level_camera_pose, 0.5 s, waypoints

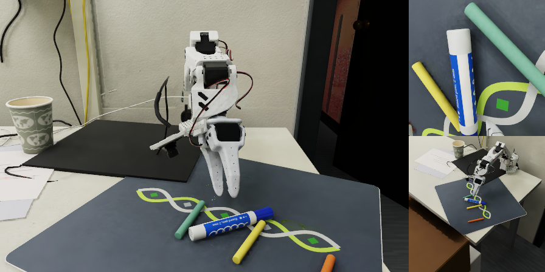R 28 210 364, 6 88 -47, -32 46 83, 38. Camera 265, 0 36 93, 100 -1 0
R507552341506588453468546583038

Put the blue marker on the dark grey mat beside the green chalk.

R507553341506588453468546583037
